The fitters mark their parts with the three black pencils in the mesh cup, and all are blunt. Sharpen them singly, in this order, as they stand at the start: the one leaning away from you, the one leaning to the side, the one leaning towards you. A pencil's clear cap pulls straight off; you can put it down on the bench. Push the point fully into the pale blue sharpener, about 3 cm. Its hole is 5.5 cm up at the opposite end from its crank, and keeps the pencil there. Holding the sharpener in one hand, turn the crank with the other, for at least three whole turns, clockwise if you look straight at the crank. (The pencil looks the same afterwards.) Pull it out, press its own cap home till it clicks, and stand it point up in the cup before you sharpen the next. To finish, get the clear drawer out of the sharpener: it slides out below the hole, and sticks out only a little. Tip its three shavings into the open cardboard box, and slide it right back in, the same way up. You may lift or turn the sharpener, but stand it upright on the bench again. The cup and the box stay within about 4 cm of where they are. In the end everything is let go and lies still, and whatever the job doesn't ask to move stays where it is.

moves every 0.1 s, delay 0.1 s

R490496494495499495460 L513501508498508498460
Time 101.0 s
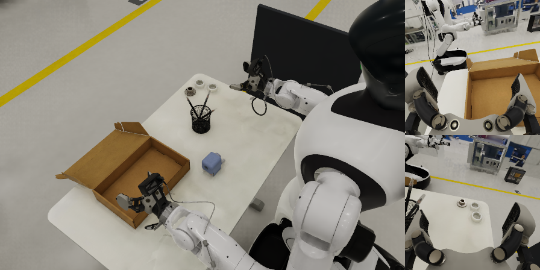C550 R530728524412497546546483587127e651729455 L439721385421491561559516579126e553728301

R479492488490499489460 L526503516496515496460
R472482483489498489460 L531502517495517495460
R472482482488498489470 L532503518495518495460
R472484483488498489482 L531502518495518495460
R471483482489498489492 L531502517495517495470
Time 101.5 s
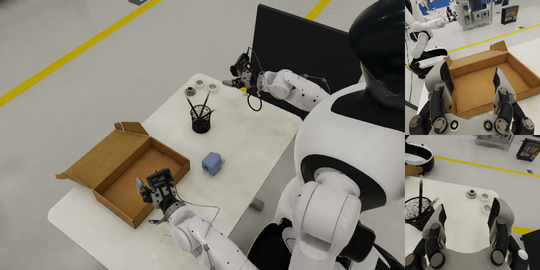C550 R519726518414528543542492590069e641728460 L453723395443503582581515556055e551724294

R472486482489498489500 L532502518495518496486
R471487482488498489500 L532503519495518495500
R472493484488498488500 L531502519495518495500
R472497485488498488500 L531501519496518496500
R473501485488498488500 L531501518496518496500
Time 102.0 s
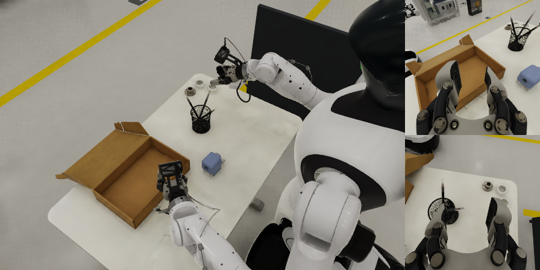C550 R506722509422554531539503592067e620725468 L470725404473514595596511525041e544719290

R473502485487499487500 L531503518495518495500
R475504486488499488500 L527503517495516495500
R478503488491499490500 L522502514496513496500
R484505491492499492500e478481511 L518501511497511497500
R490502495496499495500e491486512 L509501506499506499500
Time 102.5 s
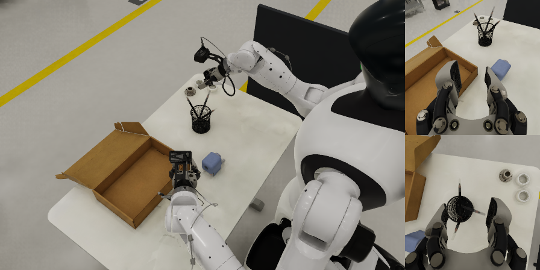C550 R495723502433572517538514591067e602717471 L483726412501523597600504498041e536716291

R494503498497500495500 L507501505499505499500e488492499
R493504495496500495500 L509502506498506498500e486490498
R492503495496500496500 L509501506498506499500
R493502496497500497500e494487510 L508501505499504499500
R494503497497499497500e497486512 L506501503499503499500
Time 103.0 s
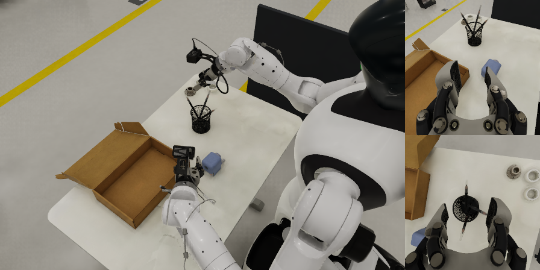C550 R491723500439578512539517591067e597711475 L488726415511525596599501489041e530713292

R495502499498499496500 L506501503499504499500e490492499
R495503498498500496500 L506501504499504499500e488490499
R495502497497500497500 L506501504499504499500
R497502498e499492507 L504500502
Re502494507 L500500500
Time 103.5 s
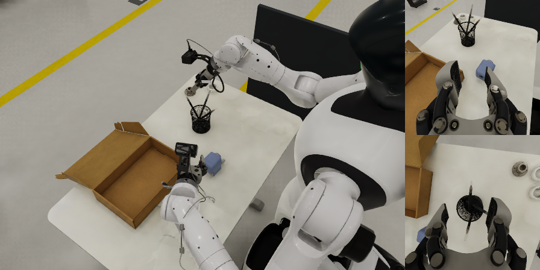C550 R489724499442581508539519590067e595707477 L490727417516525595599500483041e527712292

R500502502
R500502501
hold
hold
hold
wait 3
